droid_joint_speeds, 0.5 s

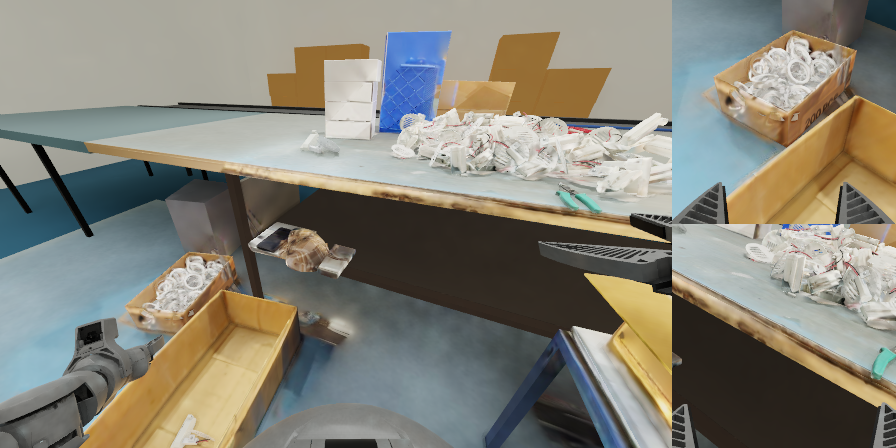R joints -103 -34 124 -167 128 -66 -16, 326 -332 806, 93 1 -36, 12 -95 28, 119. L joints 87 16 -33 -143 -57 56 37, 405 497 438, 69 37 -62, 47 -88 0, 74. Base. Camera 37 25 991, 87 0 -50, 0 -100 0

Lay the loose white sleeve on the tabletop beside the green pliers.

[0.00, 0.00, 0.00, 0.00, 0.00, 0.00, 0.00, 0.01, 0.00, 0.00, 0.00, 0.00, 0.00, 0.00, 0.00, 0.37, 0.048, -0.009, 0.050]
